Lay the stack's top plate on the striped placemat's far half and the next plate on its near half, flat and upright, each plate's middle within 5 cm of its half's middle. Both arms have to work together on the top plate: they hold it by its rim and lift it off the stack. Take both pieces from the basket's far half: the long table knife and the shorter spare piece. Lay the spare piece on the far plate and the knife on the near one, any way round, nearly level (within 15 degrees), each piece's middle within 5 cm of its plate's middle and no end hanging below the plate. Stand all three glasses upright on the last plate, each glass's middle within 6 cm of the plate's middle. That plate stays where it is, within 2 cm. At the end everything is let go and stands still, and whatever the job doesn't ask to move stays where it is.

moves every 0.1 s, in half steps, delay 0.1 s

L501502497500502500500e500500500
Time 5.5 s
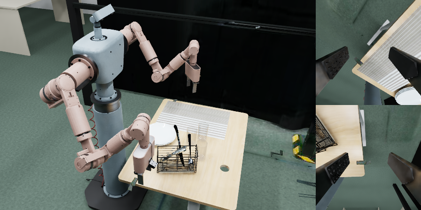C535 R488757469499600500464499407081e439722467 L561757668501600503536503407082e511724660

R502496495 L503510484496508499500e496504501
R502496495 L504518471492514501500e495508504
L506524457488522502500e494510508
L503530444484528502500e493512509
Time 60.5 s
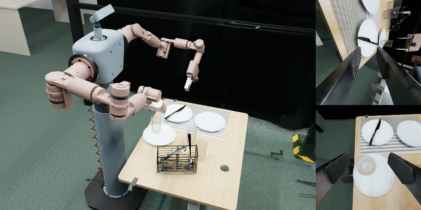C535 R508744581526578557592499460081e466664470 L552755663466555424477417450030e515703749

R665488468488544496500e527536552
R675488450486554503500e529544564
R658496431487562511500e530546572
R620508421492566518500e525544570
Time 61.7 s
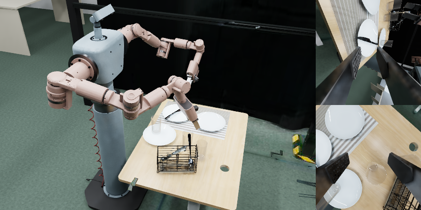C535 R554746556538591517540500408081e474678491 L552755663466555424477417450030e515703749

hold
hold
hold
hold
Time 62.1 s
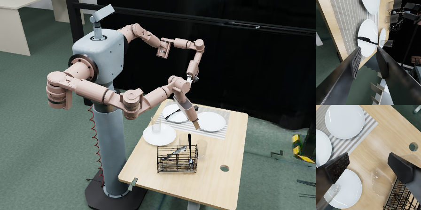C535 R554746556538591517540500408081e474678492 L552755663466555424477417450030e515703749

R499502498498504501500e501502502
R494506496497510503500e501512510
R485510495497520503500e500526517
R481514490497532503500e498536524
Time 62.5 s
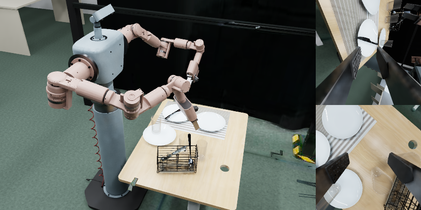C535 R553747555538592512532499405081e474680494 L552755663466555424477417450030e515703749

R481512483495540504500e498544535
R480508475494550502500e496548542
R478502469497558499500e494550543
R476496462499562496500e491550541
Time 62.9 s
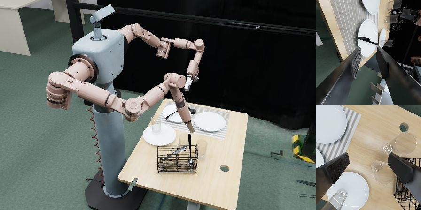C535 R549748549539592495496496400081e474689501 L552755663466555424477417450030e515703749

R474492458501564496500e490546542
R473492459502562495500e489542540
R471492461503556497500e489534534
R475496471503544497500e492526526
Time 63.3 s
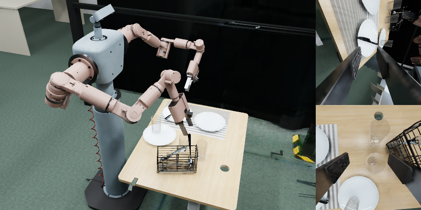C535 R543746540536591479453498412081e472697508 L552755663466555424477417450030e515703749

R483498483501526497500e495516515
R491500493500510500500e498506507
hold
hold
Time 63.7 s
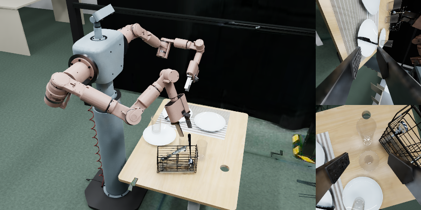C535 R541746538534591476443499418081e471700510 L552755663466555424477417450030e515703749

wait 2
R500512500
R500524500
R499528498
R497518499
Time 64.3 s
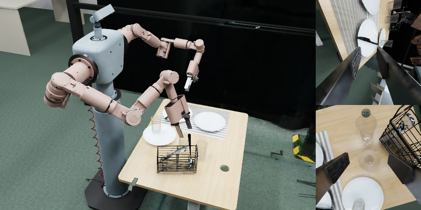C535 R541749539534591476443500418081e470701511 L552755663466555424477417450030e515703749

R497518499
R499526498
R499530496e495506487
R497518499e500500487
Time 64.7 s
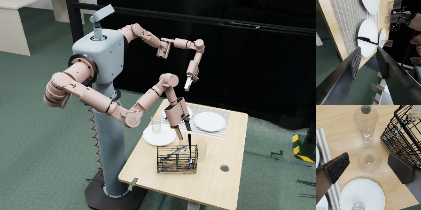C535 R541755538534591476443500418081e469703510 L552755663466555424477417450030e515703749

R497518497
R499520498
R499524498
R499522498
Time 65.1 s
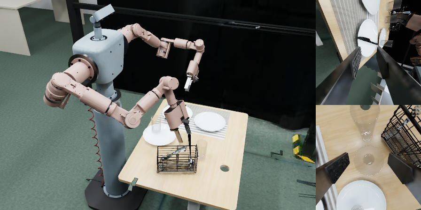C535 R541758538534591476443500418081e468704509 L552755663466555424477417450030e515703749

R499510498500500500460
R499502498500502500460
R499500498500502500460
R500500500500500500460
